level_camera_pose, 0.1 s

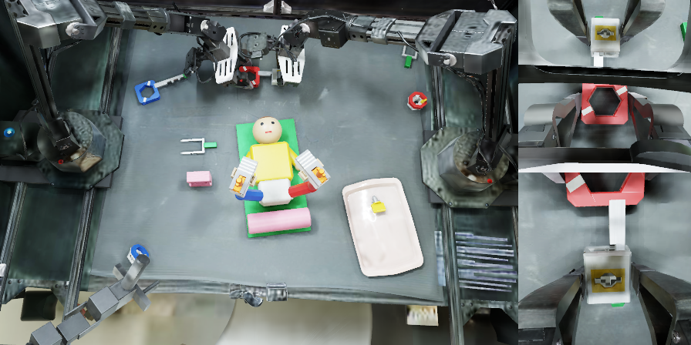R 67 892 518, -25 97 0, 1 0 100, 35. L -15 891 519, 46 89 -5, 0 -6 -100, 54. Camera 909, 1 96 28, 100 -1 0
R517723380475597500501500600035 L496723380546589495500494400054

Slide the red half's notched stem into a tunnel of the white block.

R517723380475597500501500600000 L497722380547588496500495400013
